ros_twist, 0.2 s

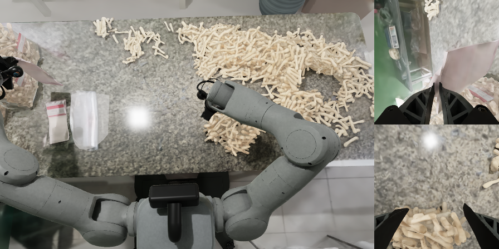R 421 -150 134, 17 9 -98, 86 -51 10, 82. L 575 596 336, 75 11 -65, -66 5 -75, 9. Camera 118 -35 1082, 23 -1 -97, -4 -100 0

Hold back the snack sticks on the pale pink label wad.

right_twist: {linear: {x: 0.000, y: 0.000, z: 0.000}, angular: {x: 0.00, y: 0.00, z: 0.00}}
right_gripper: {position: 0.082}
left_twist: {linear: {x: -0.087, y: 0.138, z: -0.039}, angular: {x: -0.39, y: -0.11, z: 0.46}}
left_gripper: {position: 0.000}
